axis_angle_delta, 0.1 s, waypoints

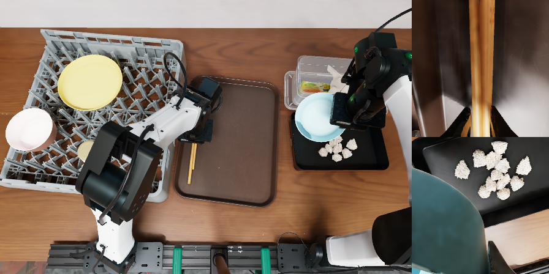R 307 -291 197, 2 -12 -99, -25 -96 11, 6. L 334 72 23, 5 3 -100, -9 -100 -3, 14. Camera 60 35 792, 34 1 -94, 1 -100 0

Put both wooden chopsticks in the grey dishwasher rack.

right position: -2.8 10.9 -1.3; rotation: 0.63 0.41 -0.66 8.1; gripper: 0.0
left position: 0.6 -0.5 8.1; rotation: 0.59 -0.80 0.09 1.3; gripper: 0.9
